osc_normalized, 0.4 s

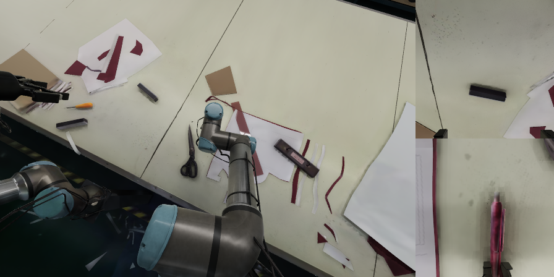R 582 -72 19, 0 1 -100, 1 100 1, 11. L 372 409 438, 51 -1 -86, 2 100 0, 88. Camera 294 -178 920, 28 13 -95, 42 -91 0

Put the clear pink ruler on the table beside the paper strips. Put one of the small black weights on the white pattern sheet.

[-0.005, 0.000, 0.003, 0.003, -0.004, 0.002, 0.12, 0.000, 0.000, 0.000, 0.000, 0.000, 0.000, -1.00]
